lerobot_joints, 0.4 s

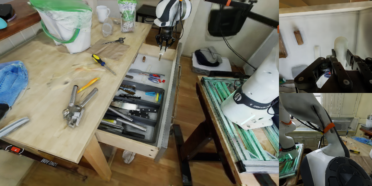R joints -38 30 -20 -118 17 144 -141, 307 -492 -56, -1 2 -100, -94 33 2, 29. Camera 498 367 448, -4 -66 -75, -100 -1 6
{"j1.pos": -38.2, "j2.pos": 30.1, "j3.pos": -19.7, "j4.pos": -118.1, "j5.pos": 17.4, "j6.pos": 144.1, "j7.pos": -141.0, "grip.pos": 33}

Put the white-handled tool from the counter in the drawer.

{"j1.pos": -39.2, "j2.pos": 32.3, "j3.pos": -18.9, "j4.pos": -116.2, "j5.pos": 18.3, "j6.pos": 145.9, "j7.pos": -142.0, "grip.pos": 0}
